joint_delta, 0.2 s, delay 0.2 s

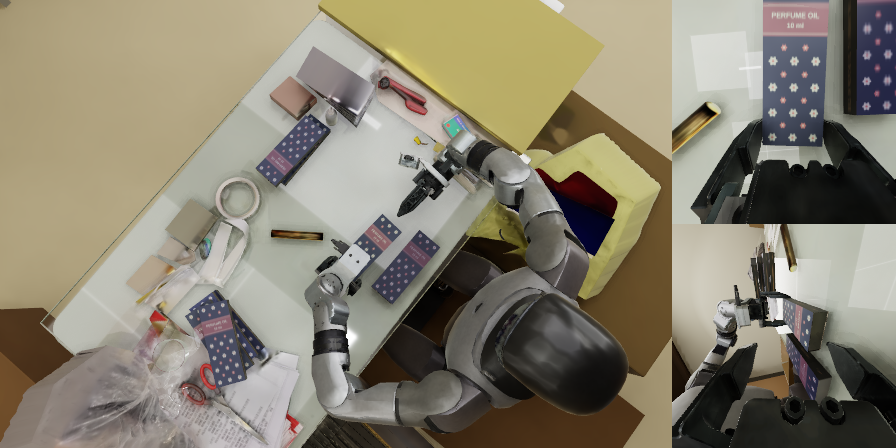R joints -47 -38 54 63 71 56 80, 245 -107 60, 9 96 -26, -3 -26 -97, 78. L joints -57 46 -70 10 -19 25 -50, 261 64 17, -5 -42 -91, -100 10 1, 61. Camera 239 115 1131, 9 -10 -99, -78 -63 -1

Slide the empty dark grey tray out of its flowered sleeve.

R488518510530491496521501 L500497501510503494503496
